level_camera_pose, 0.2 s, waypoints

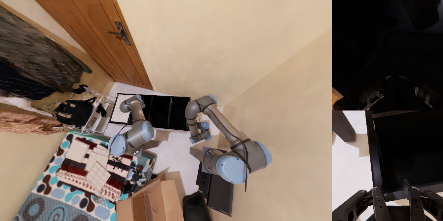R 162 1235 203, -49 86 11, 28 4 96, 45. L -614 1341 657, -43 86 27, -13 23 -96, 1. Camera 1598, -9 94 33, 100 10 0
R540809301451586511528504596045 L347835414457586527487523404001

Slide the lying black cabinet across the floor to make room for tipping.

R541809301451586512529503596044 L343835415456586527488524404000
